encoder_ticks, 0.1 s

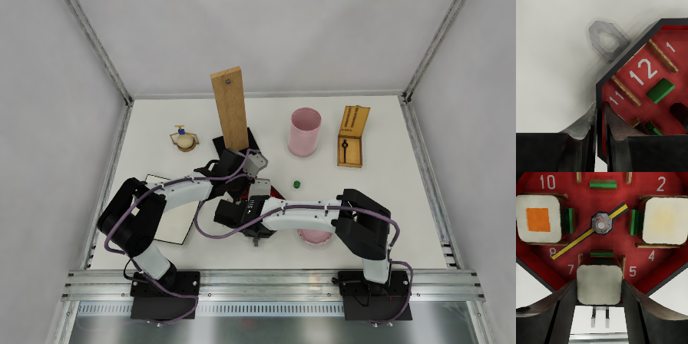R joints 71 109 77 -50 30 74, 167 34 67, 52 -3 -85, -8 -100 -2, 42. L joints -36 95 50 -10 7 12, 292 76 49, 37 -44 -82, -77 -64 0, 6. Camera -160 2 970, 49 3 -87, 0 -100 -3
2861,3290,2928,1479,2388,2893,42,1640,3134,2621,1936,2130,2189,6

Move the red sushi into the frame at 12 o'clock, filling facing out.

2862,3287,2941,1458,2390,2891,0,1640,3133,2621,1936,2130,2189,0
